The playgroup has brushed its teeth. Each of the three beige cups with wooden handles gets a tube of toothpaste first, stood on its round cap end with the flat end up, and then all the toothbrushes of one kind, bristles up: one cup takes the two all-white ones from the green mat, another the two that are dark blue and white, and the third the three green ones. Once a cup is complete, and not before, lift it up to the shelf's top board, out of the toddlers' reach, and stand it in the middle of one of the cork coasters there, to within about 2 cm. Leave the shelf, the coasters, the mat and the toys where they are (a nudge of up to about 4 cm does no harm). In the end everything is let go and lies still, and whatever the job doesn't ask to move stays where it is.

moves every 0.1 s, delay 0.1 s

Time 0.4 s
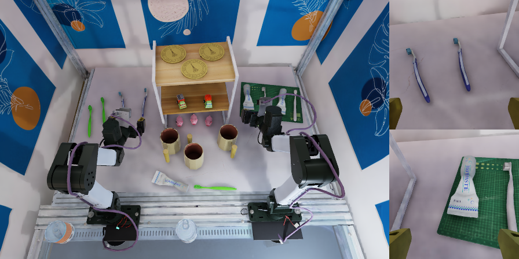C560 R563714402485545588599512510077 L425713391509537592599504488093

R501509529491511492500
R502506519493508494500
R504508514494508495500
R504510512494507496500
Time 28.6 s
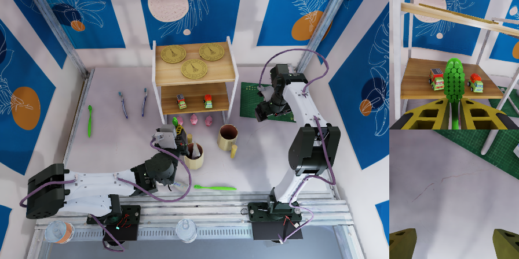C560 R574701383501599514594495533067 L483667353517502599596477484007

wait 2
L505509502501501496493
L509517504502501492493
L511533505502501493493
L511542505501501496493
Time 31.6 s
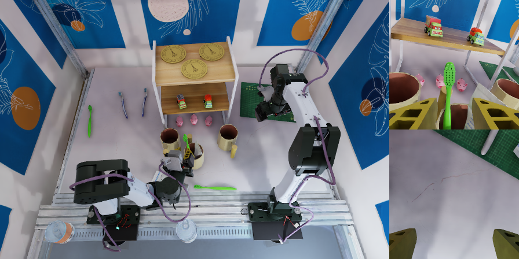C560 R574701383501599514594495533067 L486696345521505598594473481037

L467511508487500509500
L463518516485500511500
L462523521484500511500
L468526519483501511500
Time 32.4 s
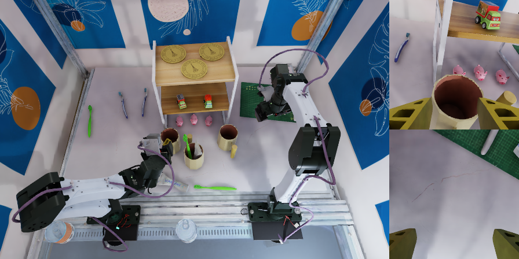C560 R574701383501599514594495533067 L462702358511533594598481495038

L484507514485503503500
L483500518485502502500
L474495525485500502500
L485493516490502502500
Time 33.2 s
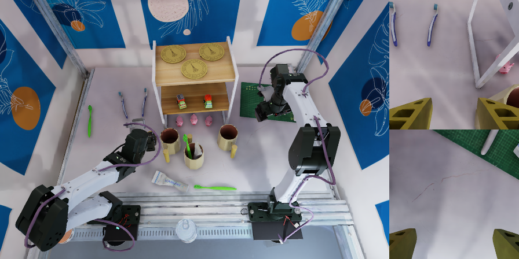C560 R574701383501599514594495533067 L443706370502559581599486508038

L483495515488504502500
L480496515487504502500
L470494522486502502500
L479492516490503502500
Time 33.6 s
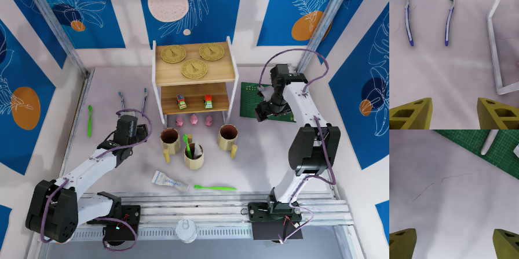C560 R574701383501599514594495533067 L434707376499569572599489512038

L481494514490504501500
L478495514489504501500
L468495520488502501500
L477493515491503501500
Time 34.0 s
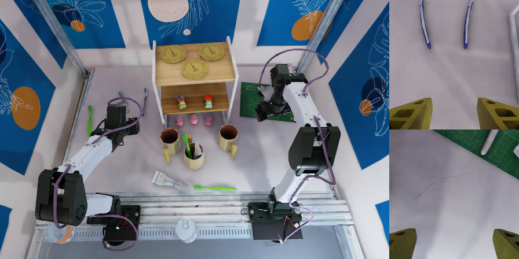C560 R574701383501599514594495533067 L424708382497577563598492515038

L479494513491504500500
L477496512489504500500
L467497517488502500500
L475496512491502500500
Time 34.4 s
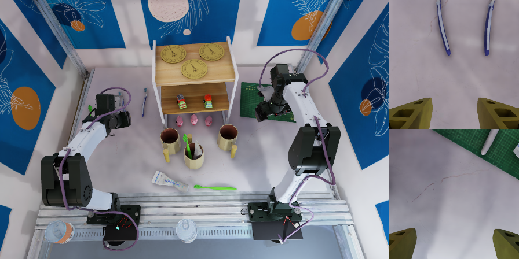C560 R574701383501599514594495533067 L414709388496583555598493517038

L476498509490503499500
L475500509489504499500
L466501514488503499500
L475500509490503499500
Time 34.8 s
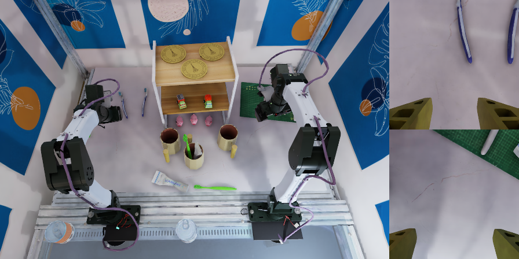C560 R574701383501599514594495533067 L404710393496588547598495518038

L476501506489503498500
L475502506488503498500
L467504511487503498500
L475504505489502498500
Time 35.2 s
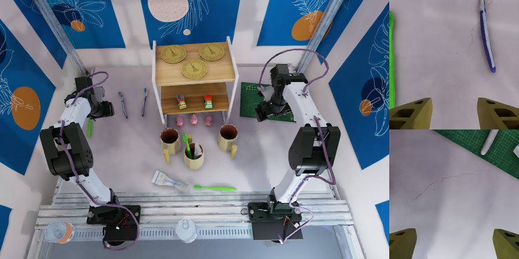C560 R574701383501599514594495533067 L393712398496592538598496519038

L477506503487503498500
L476507503486503498500
L469508508485503498500
L467513505484502498500
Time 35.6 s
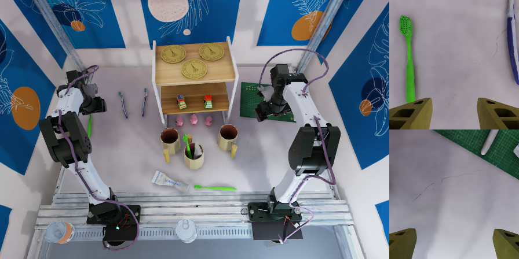C560 R574701383501599514594495533067 L383715403497595529598498519038

L471514501484502498500
L478513497484502498500
L487508493487502498500
L490506491488502499500
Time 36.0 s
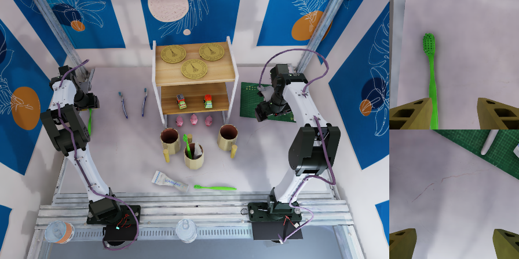C560 R574701383501599514594495533067 L374720409498598521598498519038

L491506489489501499500
L489506492490501500500
L489507491490500500500
L490507490490500500500
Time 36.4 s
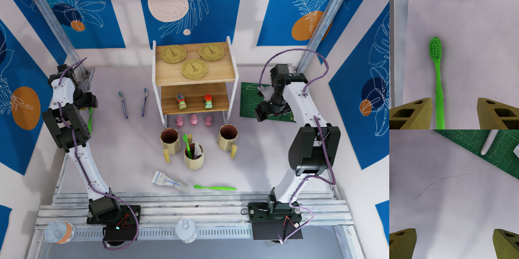C560 R574701383501599514594495533067 L372722410499599516598498518038

L491506490491500500500
L492505490491500500500
L492505490491500499500
L493505489492500499500
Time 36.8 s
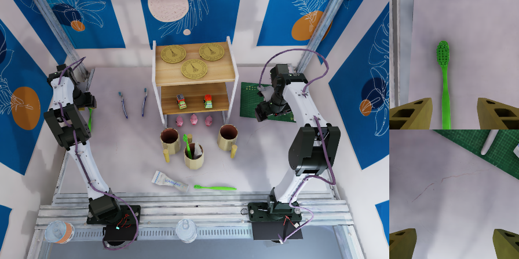C560 R574701383501599514594495533067 L369724411499599513598499518038

L496504487492500499500
L498503486492500500500
L499501488494500500500
L499500489494501500500
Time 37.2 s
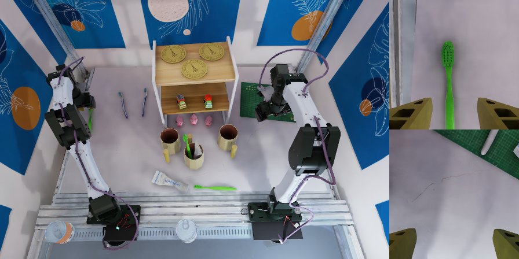C560 R574701383501599514594495533067 L368725410499599511598499519038

L499500489494501500500
L499500489495501500500
L500501491495500500500
L500501492496500500500
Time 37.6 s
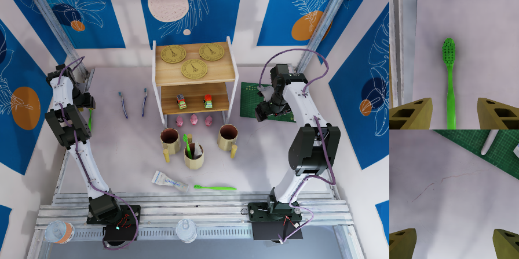C560 R574701383501599514594495533067 L368724409499600509598500518038

L500501495
L499501497
hold
hold
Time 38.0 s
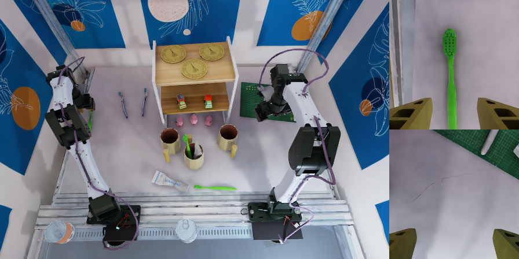C560 R574701383501599514594495533067 L368725407499600506598500518038

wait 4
L501499502
hold
L499514505
L498529508
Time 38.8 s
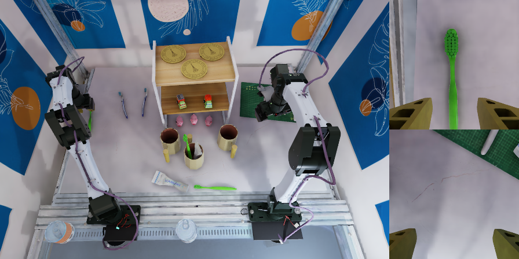C560 R574701383501599514594495533067 L368725408499600506598500518038

L498529508
L498529508
L498526507
L499523507
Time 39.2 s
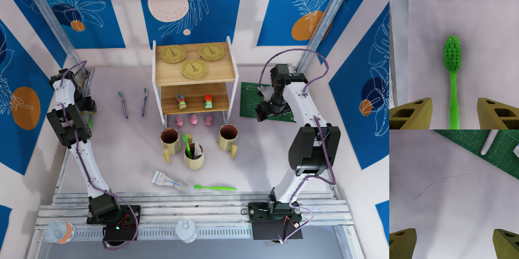C560 R574701383501599514594495533067 L367732409499600505598500518038

L500523505
L501522503
L502521502
L502519501500500499493
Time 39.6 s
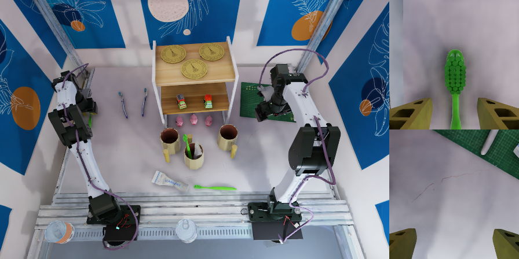C560 R574701383501599514594495533067 L366737411499600506598500518038

L502518500500500499493
L502515500500500500490
L502515499499500500494
L502515498
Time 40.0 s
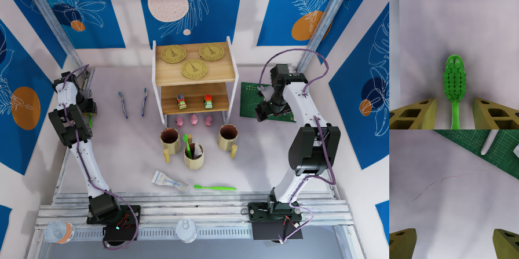C560 R574701383501599514594495533067 L366737411499600507598500518027

L502515498
L502515498
L503515498
L502515498499499499473
L502515498499499499473
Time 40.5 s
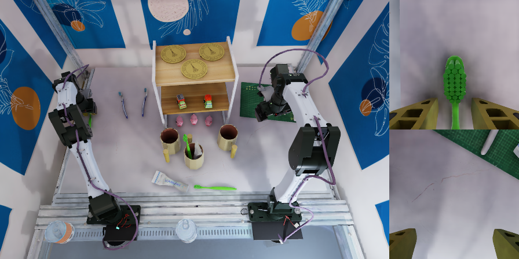C560 R574701383501599514594495533067 L366737411499600507598500518009

L503515497498499499490
L503515497498499499493
L502515497498499499493
L503515497498499499493
L503501497
L503487497
L514470493503504497493
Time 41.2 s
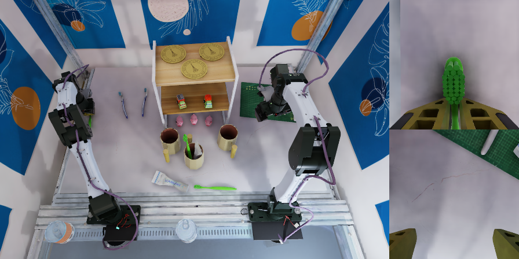C560 R574701383501599514594495533067 L366737411499600507598500518006

L524453490509509495493
L540441484514514492493
L548427489521516491493
L536435504522513494493
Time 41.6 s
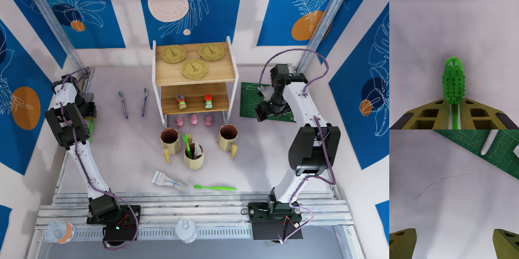C560 R574701383501599514594495533067 L374731402507600506599492511006

L535444508521512495493
L538457505519512494493
L547464494516513492493
L539465498515511493493
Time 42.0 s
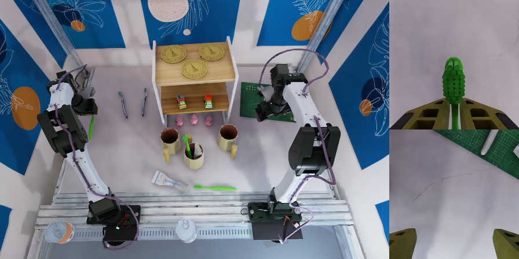C560 R574701383501599514594495533067 L382722399513598517599487501006

L537459502518510494493
L539457501519510494493
L547458494519511493493
L539461499517510494493
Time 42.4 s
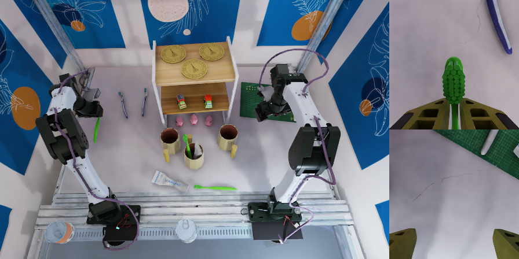C560 R574701383501599514594495533067 L391716395519595524598482493006

L540461499518510494493
L541463497518510493493
L547463490518511492493
L539465496516510493493
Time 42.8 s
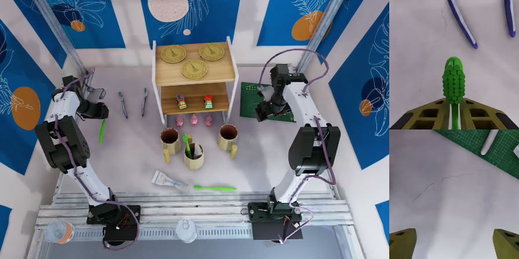C560 R574701383501599514594495533067 L401711391525592531596478485006

L539463497518510493493
L541464494518510492493
L548464487518511492493
L540465493516510493493
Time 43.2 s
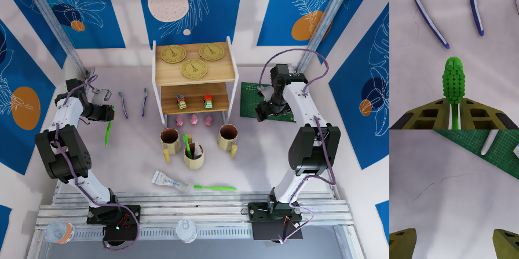C560 R574701383501599514594495533067 L410706387532588536594476476006

L540464494517510492493
L541466492517509491493
L548467485517511490493
L540467490516509492493
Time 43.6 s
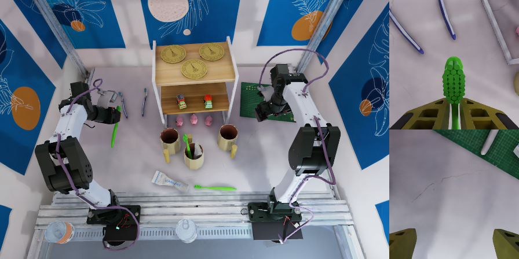C560 R574701383501599514594495533067 L420702383538583541591474467006

L540465491517509491493
L541466489517509490493
L547467483516510489493
L540468487515509491493
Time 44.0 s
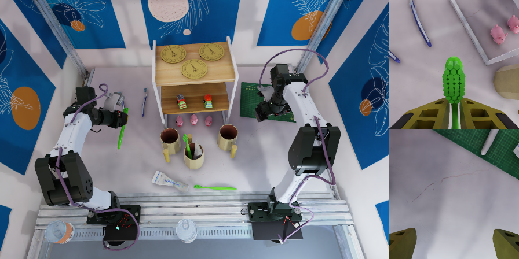C560 R574701383501599514594495533067 L430697379545577545587474457006

L539467487515509490493
L540468485516510490493
L546468480516511489493
L538469485514510490493
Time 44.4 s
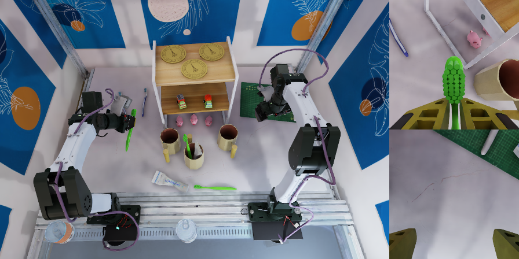C560 R574701383501599514594495533067 L439693374552571548582475448006

L537467485515510489493
L538468483515511489493
L544469476516513489493
L537469481515511490493
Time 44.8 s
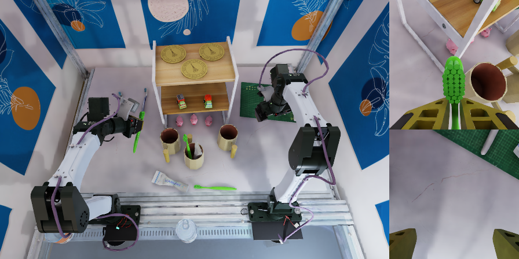C560 R574701383501599514594495533067 L449690369560564548575475439006

L536468482515511489493
L537468480516511488493
L542468475516513488493
L544465472518515487493
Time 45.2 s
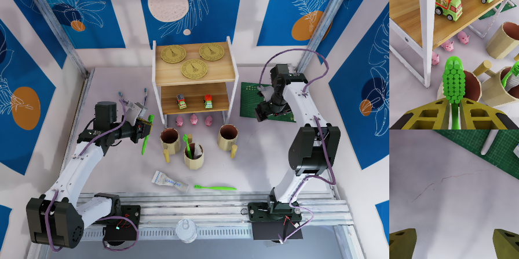C560 R574701383501599514594495533067 L459686363568556547568477430006

L543462474519515486493
L539464476518513486493
L539463475518514486493
L539461474519514485493
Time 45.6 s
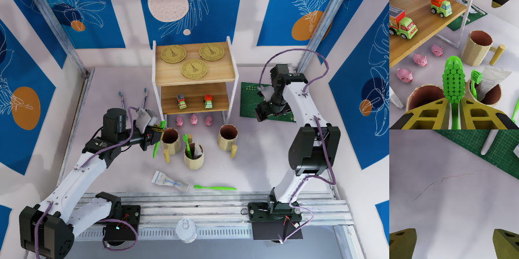C560 R574701383501599514594495533067 L471682355578546542555481419006

L533463478518512486493
L533463478519511485493
L532462480520511484493
L527463481519510485493
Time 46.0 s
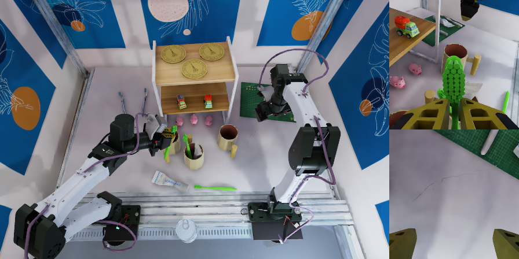C560 R574701383501599514594495533067 L482678349587535535542486410006

L524462485519509485493
L521464488518508486493
L521468488517508487493
L518472489515507488493
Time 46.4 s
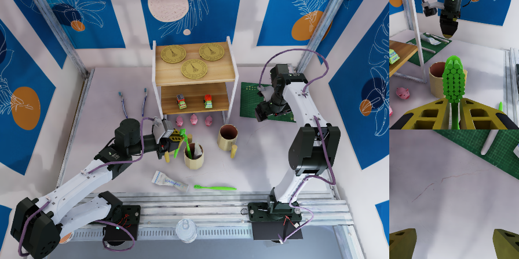C560 R574701383501599514594495533067 L490674345592524530532494406006

L512474490513505489493
L510475492512505490493
L509476492512505490493
L510477492513505491493
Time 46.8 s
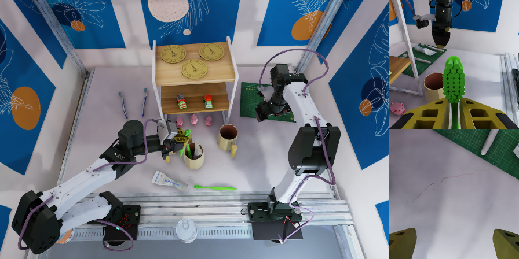C560 R574701383501599514594495533067 L493672345594519528529498404006

L510477491513506491493
L510477490514506491493
L508478490513506491493
L506479489512505492493
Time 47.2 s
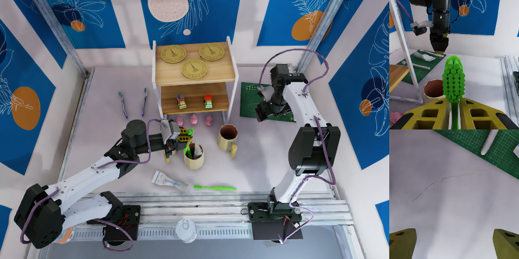C560 R574701383501599514594495533067 L496671345595515526526502404006

L503479489510504493493
L502480488509504493493
L501482489508504494493
L501482489508504494493
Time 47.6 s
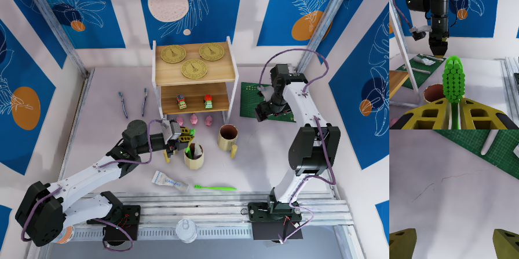C560 R574701383501599514594495533067 L497671345596513526526504403006

L500483489507504494493
L500484490506503495493
L499485491505503495493
L499488493504502496493
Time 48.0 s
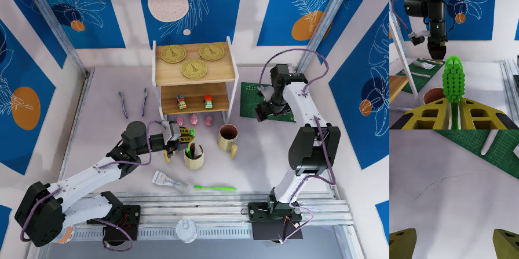C560 R574701383501599514594495533067 L497668344597509524524507403006

L499494497502501498493
hold
hold
hold
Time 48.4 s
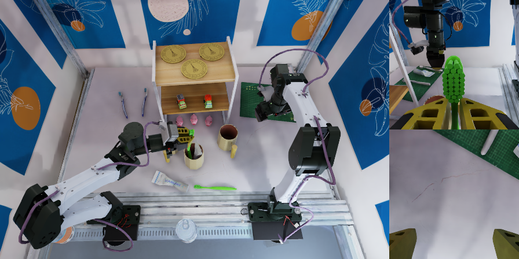C560 R574701383501599514594495533067 L497666343597506523523509403006

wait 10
L505507503503500498493
L509513506506499495493
L510526506506500495493
L509531505506499494493
L505517504507499493493
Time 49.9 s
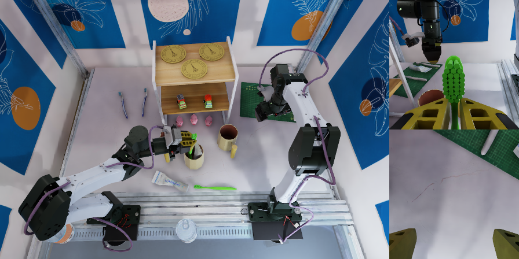C560 R574701383501599514594495533068 L499678343597508522521508403006

L502514502508499493493
L499514502508498493493
L499518501507498494493
L499524502504498496493
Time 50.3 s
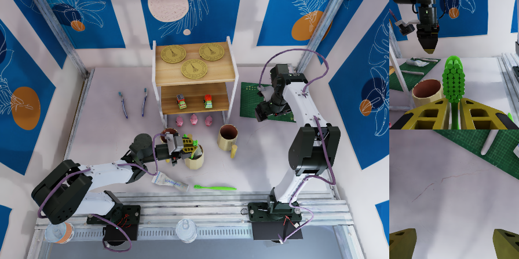C560 R574701383501599514594495533068 L499689343597507521521508402006

L499523503504498496493
L500512503505498496493
L499509502505498496493
L500507502504498496493
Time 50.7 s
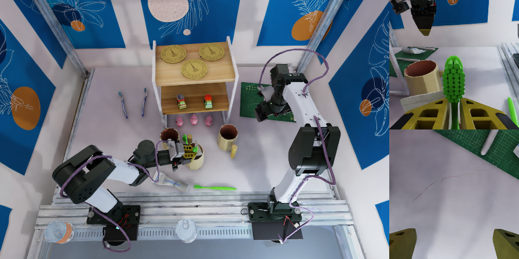C560 R574701383501599514594495533068 L499699342597508521521507402006

L500510503502498498493
L500510503
L500501503502498498515
L500498502503498498515
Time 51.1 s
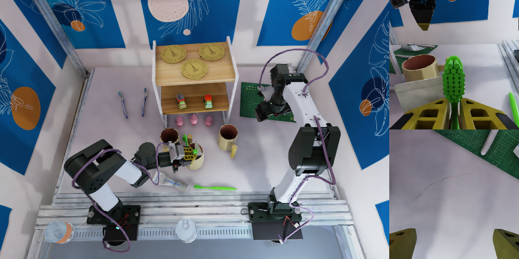C560 R574701383501599514594495533068 L499703342597509521521507402008

L500496502502498498512
L499497502502498498500
L499497502
L499498502
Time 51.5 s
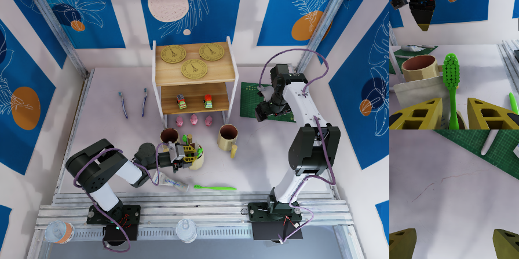C560 R574701383501599514594495533068 L499703342597508521521508402020

R490500489500495499472 L489495500
R480499478499490499472 L478492497
R475498472499488499485 L473489495
R471493469502486498500 L467483498502496499500
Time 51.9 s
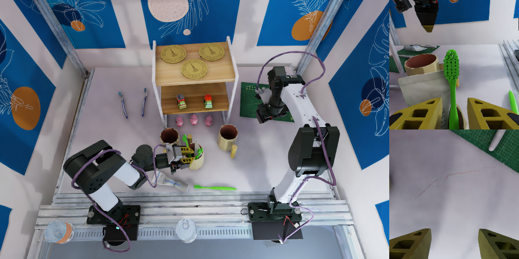C560 R569703379500599510592496539040 L494701342597506525524509403020

R473491466504486498500 L465487497501494500500
R473494463503486498500 L462493497499492501500
R474495464504485498500 L464498506498490502500
R475497465504485498500 L466501516497489503500
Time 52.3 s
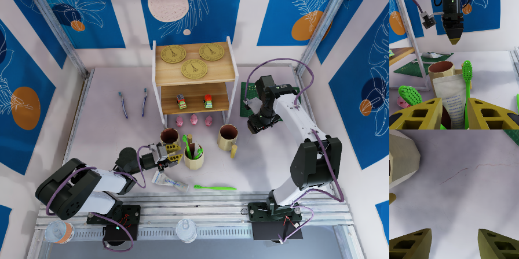C560 R559702367499599511585495553040 L482693342593501536535514407020

R476498465504485498500 L467505523496488503500
R476497467504485498500 L468506526496487503500
R476497468504485498500 L469505527496488503500
R476497468504485499500 L470502527497488503500
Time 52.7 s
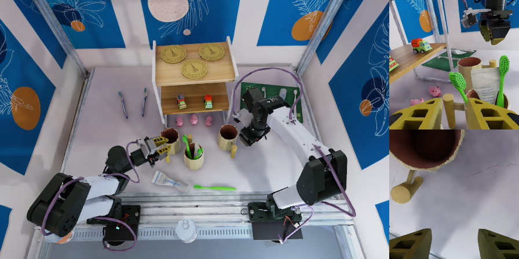C560 R550702355498599512574494567040 L471693351586502551551513415020

R478497468503486499500 L470498529499488503500
R478496468502487499500 L471493531501488503500
R479496469501487498500 L471489534502489503500
R480497468500487498500 L470489534502488503500
